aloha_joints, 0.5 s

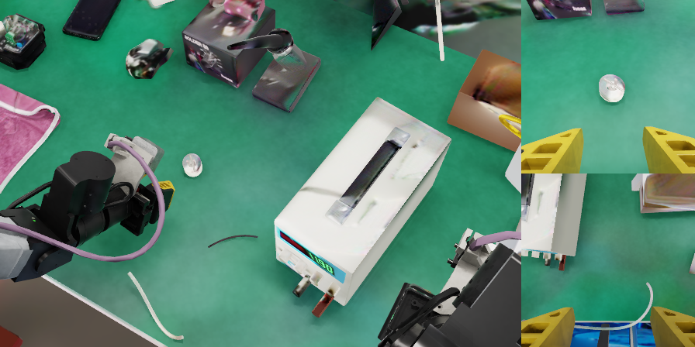R joints -12 77 98 -82 -6 -11, 283 -277 312, 49 0 -87, 0 -100 0, 52. L joints -13 82 27 21 -5 -4, 368 165 85, 83 -9 -55, -11 -99 0, 40. Camera 45 -201 947, 42 23 -88, 49 -87 0
[-0.219, 1.439, 0.480, 0.371, -0.088, -0.063, 0.43, -0.218, 1.351, 1.709, -1.424, -0.099, -0.190, 0.55]

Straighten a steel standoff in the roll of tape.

[-0.216, 2.054, 1.645, -0.900, -0.160, -0.666, 0.15, -0.218, 1.351, 1.709, -1.424, -0.099, -0.190, 0.55]
